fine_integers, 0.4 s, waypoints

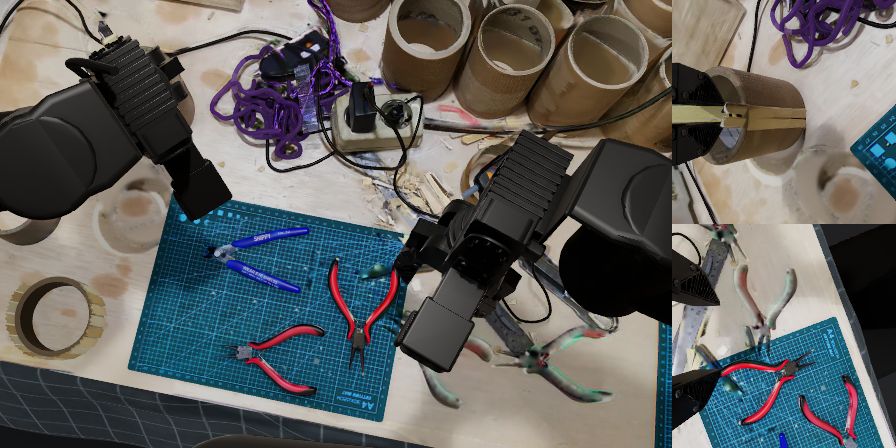R 269 -61 98, -16 6 -98, 35 94 0, 59. L 434 302 105, 38 35 -86, -69 73 -1, 17. Camera 158 24 851, 20 4 -98, 18 -98 0
26926,-6067,9795,-5241,-29217,-446,5929,43414,30197,10512,-9693,24362,2590,1672

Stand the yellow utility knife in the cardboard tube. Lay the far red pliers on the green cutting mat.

27155,-6754,10563,-5194,-29260,-436,6036,43345,30129,9633,-9725,24384,2610,0
